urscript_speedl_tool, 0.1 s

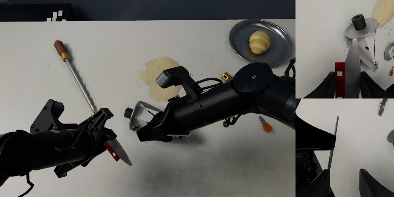R 2 477 196, -77 63 -7, 49 66 58, 34. L -89 506 185, 46 80 38, 61 -60 52, 30. Camera 640, 0 87 49, 100 0 0

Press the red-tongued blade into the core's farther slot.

speedl(in_tool([-0.011, -0.012, 0.015, 0.11, 0.00, 0.27]), a=5) # right
rq_move(168) # right
speedl(in_tool([0.001, -0.014, 0.005, 0.00, 0.00, 0.00]), a=5) # left
rq_move(255) # left
